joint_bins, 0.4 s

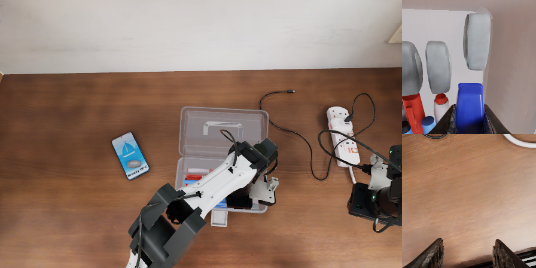R joints -19 71 64 -74 0 0, 211 -318 177, 14 -5 -99, -31 -95 0, 38. L joints -47 125 96 -67 4 48, 260 -38 46, -13 2 -99, -99 6 13, 17. Camera 58 47 878, 45 1 -89, 0 -100 -2

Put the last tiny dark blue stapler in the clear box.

128 128 128 128 128 128 108 128 128 128 129 127 127 89
